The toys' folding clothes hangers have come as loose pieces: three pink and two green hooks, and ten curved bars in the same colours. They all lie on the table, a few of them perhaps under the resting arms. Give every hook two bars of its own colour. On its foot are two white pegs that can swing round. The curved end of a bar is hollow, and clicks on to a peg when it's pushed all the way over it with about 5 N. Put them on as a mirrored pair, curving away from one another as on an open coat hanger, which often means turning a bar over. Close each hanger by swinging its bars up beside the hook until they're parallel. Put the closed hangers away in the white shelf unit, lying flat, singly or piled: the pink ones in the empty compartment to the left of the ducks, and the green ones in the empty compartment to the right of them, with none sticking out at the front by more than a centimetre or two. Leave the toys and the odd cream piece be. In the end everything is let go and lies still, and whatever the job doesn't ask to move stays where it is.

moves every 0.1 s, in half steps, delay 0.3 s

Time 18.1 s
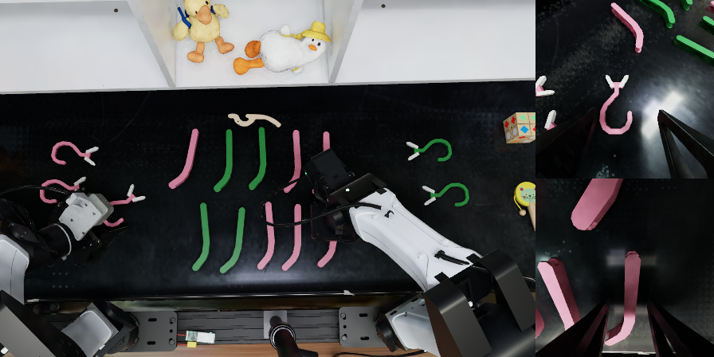C576 R532723277500600498600500500041 L428714283552571547567500426068

L498522499494496494500
L498520499494496494500
L497518501493496496500
L496516502
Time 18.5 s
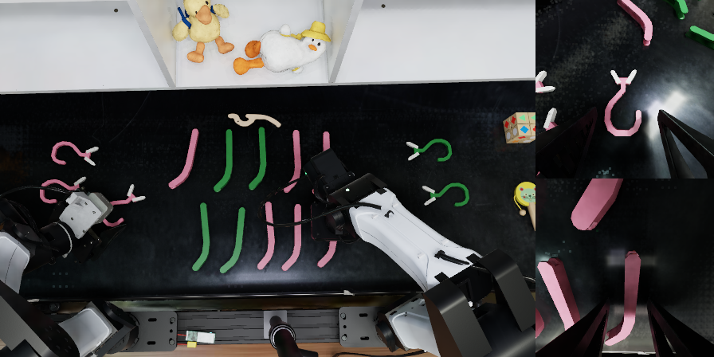C576 R532723277500600498600500500041 L426719285551571549568502427068

L496516502495498497500
L499512502
L499506502
hold
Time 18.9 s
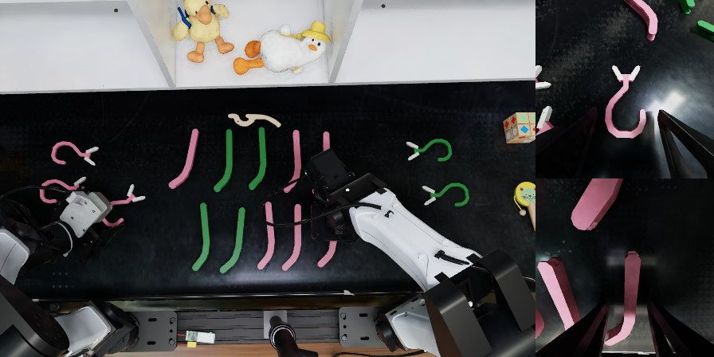C576 R532723277500600498600500500041 L425721286551571549569500427068

hold
R500502500500500500460 L499502502498498499460
R500502500500500500460 L499502502498498499460
R500500500500500500484 L500502500498498499460
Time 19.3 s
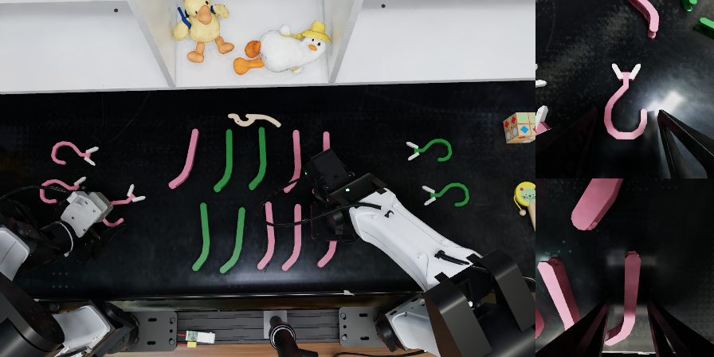C576 R532723277500600498600500500041 L425722286552571548569500427068

R500500500500500500490 L500502500498498499460
R500502500500500500490 L500502500498500499460
R500500500500500500490 L500502500498500499460
hold
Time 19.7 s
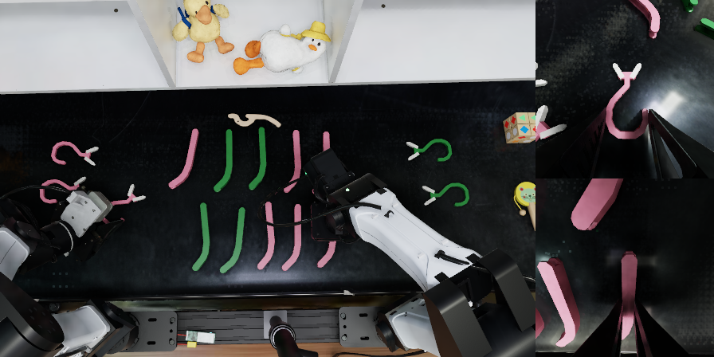C576 R532723277500600498600500500011 L425722286551571549569499428046

hold
R500476500 L498478499
R500452500 L498454499
R483438522 L520438499503504507490
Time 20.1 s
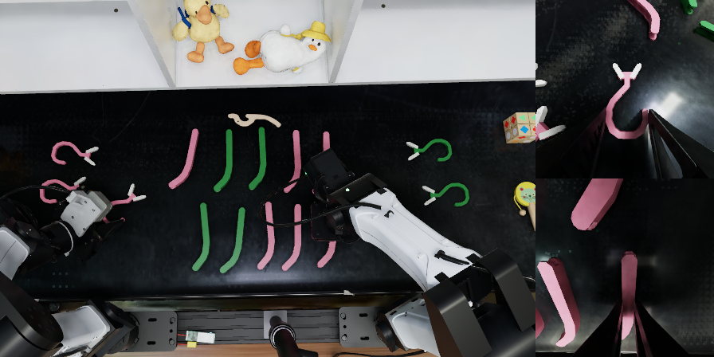C576 R532723277500600498600500500011 L425722286552570549569499428046

R463434550508500505490 L541432503509510511490
R455446561507500504490 L565446495507514507490
R459464552 L578462487502512501490
R463478545 L586478478497510498490
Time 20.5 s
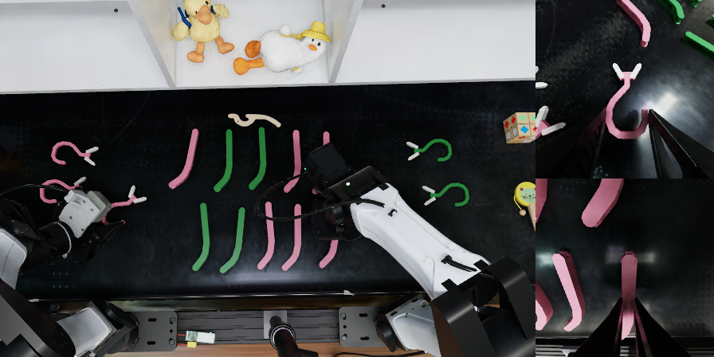C576 R531716278501600497600499500011 L428717284553571546569496427046

R462482547 L589484474495510497490
R461484549 L587488473493508496490
R459484547 L585492472493506496490
R463486542 L581494475493504496490
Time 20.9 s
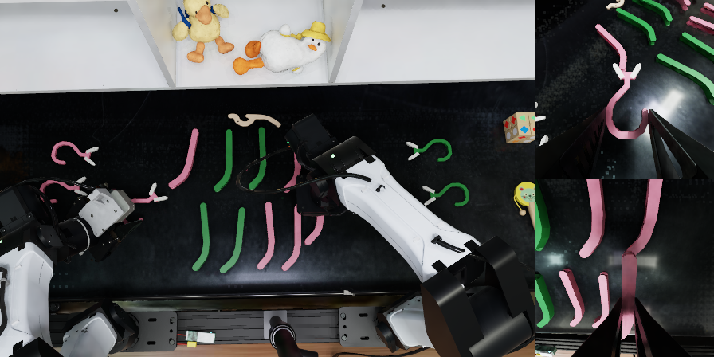C576 R524710288500600499600500502011 L440709284555571544561502421046

R464488541 L581496475492504497490
R468492534 L579498475489502498490
R470494528 L576500476489502498490
R474494521 L565504478490500501490
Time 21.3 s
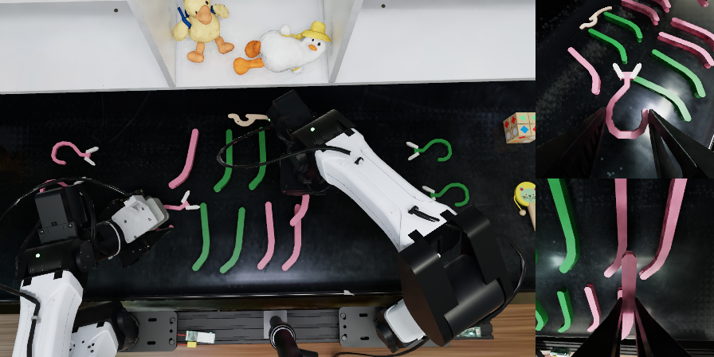C576 R517708296499600499600501502011 L455707280559570539552503415046

R476494518 L554506480490500501490
R486496510 L528508487492494502490
R487498508 L521508490494496501490
R487498508 L524506492498502503490
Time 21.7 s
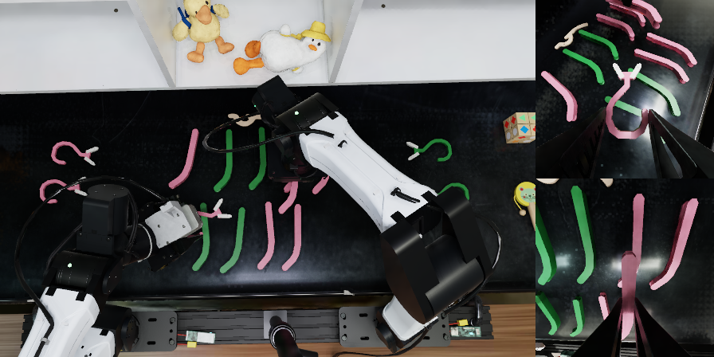C576 R512708302499600499600501502011 L469705277563570533545501411046

R485498509 L528506490499508502490
R486496507 L525504490499510502490
R492498502 L515500495502506501490
R492498502 L514494497504508501490
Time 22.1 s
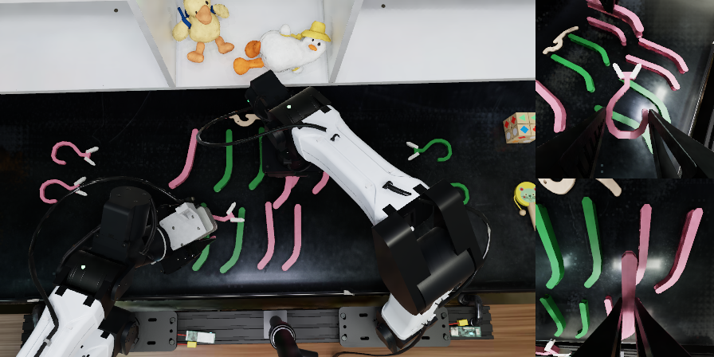C576 R509707304499600499600501502011 L475705276564571530543499410046

R490498501 L516492501504510501490
R490498501 L513492502504510501490
R491498499 L517484504507508500490
R489498498 L523476505511508498490
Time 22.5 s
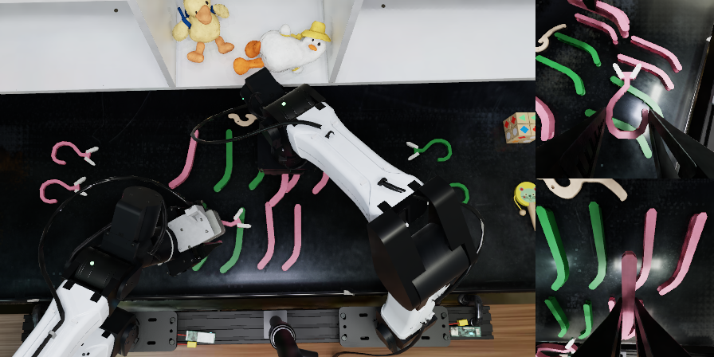C576 R508707304499600499600501502011 L477707274564573525540497408046

R489498495 L524476507511506498490
R488500492 L523476508509502497490
R492500495 L517478511508500498490
R497500498 L511480512508500498490
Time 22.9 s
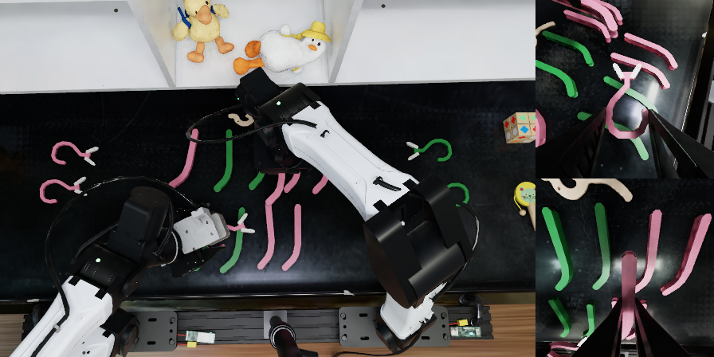C576 R506707305499600499600501502011 L479708272564573522536496407046

R499500497 L507480512508500498490
R501498498 L507480512508500498490
L507480512508500498490
L507480512508502498490
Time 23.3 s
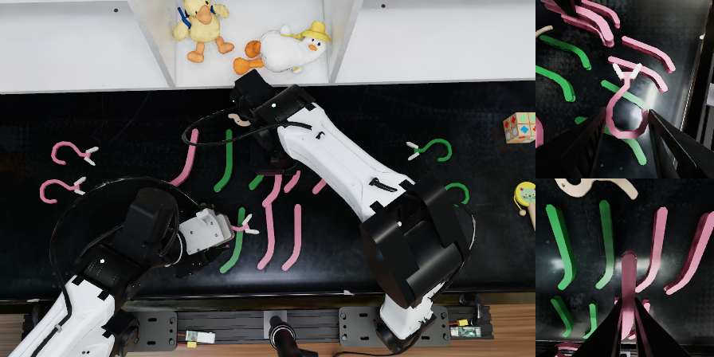C576 R505707304499600499600501502011 L480708272565573522536496407046

L506482509508502498490
L506488506506502499490
L503492502
L501494503
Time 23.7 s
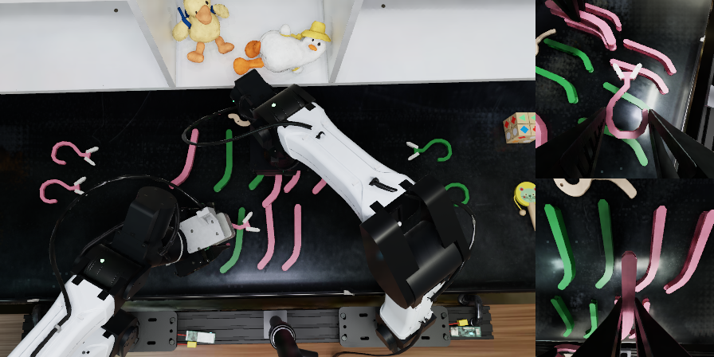C576 R505707304500600499600500501011 L481707273565573523536497407046

hold
hold
hold
hold
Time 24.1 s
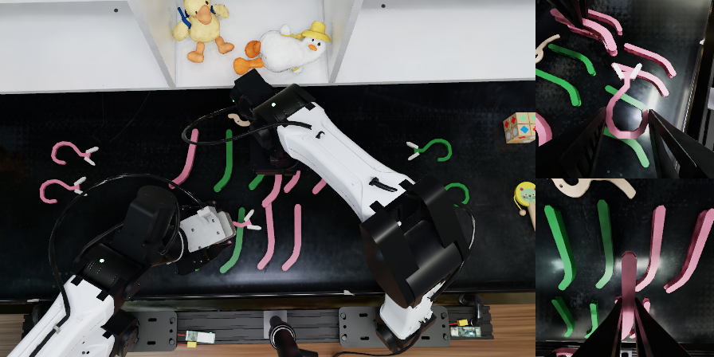C576 R505707304500600498600500500011 L481705274565572524536499407046

R494500498500498500490
R487500498499496502490
R485500497499494502490
R483500496498492503490
R483500496498492503490
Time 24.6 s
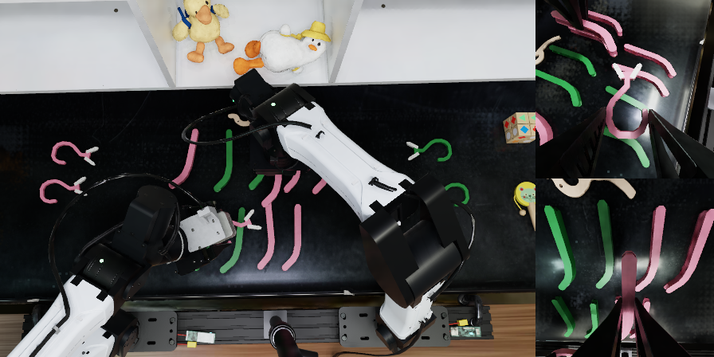C576 R505707304500600498600500500011 L481705274565572524535499406046

R482500495496490502490
R482500495496490502490
R482500495498490503490
R486500496498492503490
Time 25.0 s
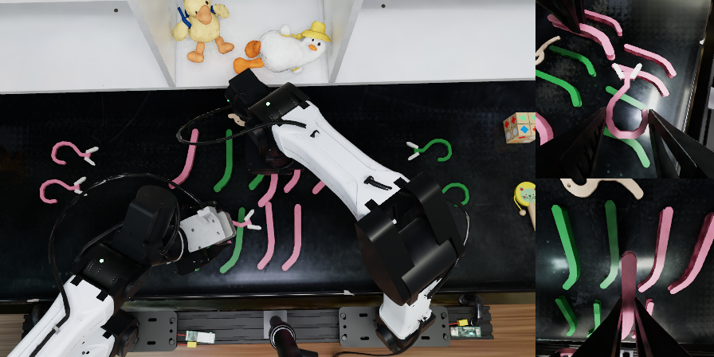C576 R503707304499600498600501502011 L481705274565572524535499406046

R492498495499492502490
R495500497499494502490
R495500497
R497500498
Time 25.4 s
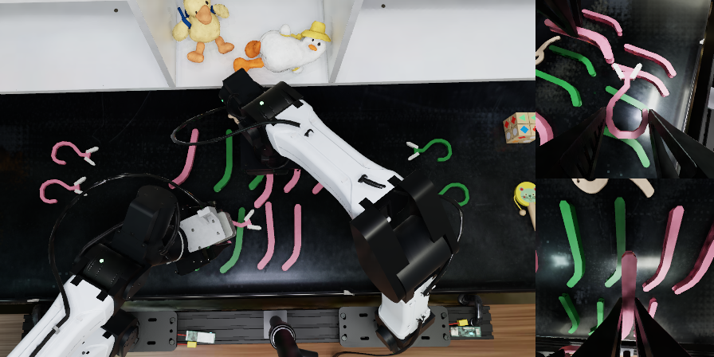C576 R501707304499600497600501504011 L481705274565572524535499406046

R497500498
hold
hold
hold
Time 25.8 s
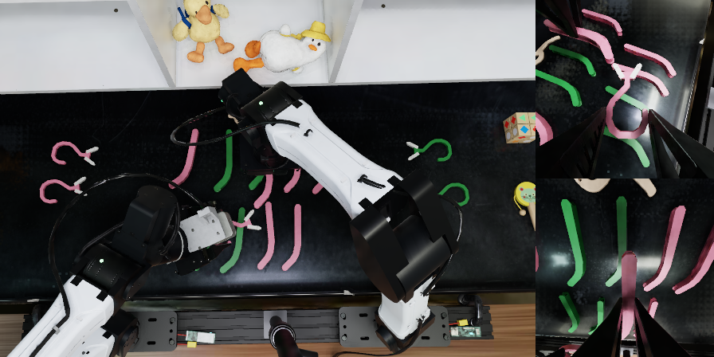C576 R500707304499600497600502505011 L481705274565572524535499406046

hold
hold
R491500492500496500490
R481500485500492500490
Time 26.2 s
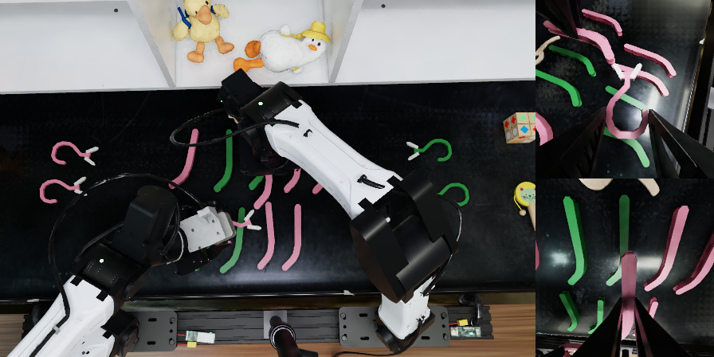C576 R500707303498600496600502507011 L481705274565572524535499406046

R475500479500490500490
R475500479500490500490
R467498466493492507490 L503490509506498499490
R457498453486494515490 L504482519509496497490
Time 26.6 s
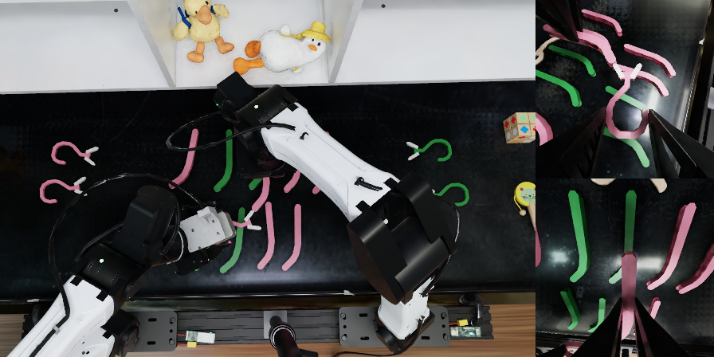C576 R498707302498600496600502510011 L481705274565572524535499406046

R447496442480494520490 L505472529512492496490
R440496432475496524490 L505466537518492495490
R441496433475496524490 L506464538518492495490
R446496436475498524490 L507466536518494495490
